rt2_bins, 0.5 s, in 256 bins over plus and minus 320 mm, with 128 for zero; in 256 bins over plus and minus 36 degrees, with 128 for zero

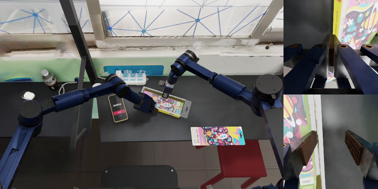R 583 -149 44, 19 3 -98, 92 -34 17, 47. L 470 -84 47, 11 -49 -87, 90 -33 30, 0. Camera -18 16 1183, 46 -2 -89, -2 -100 2

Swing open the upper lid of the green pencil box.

0 127 129 138 128 128 128 91 128 128 128 128 127 129 255
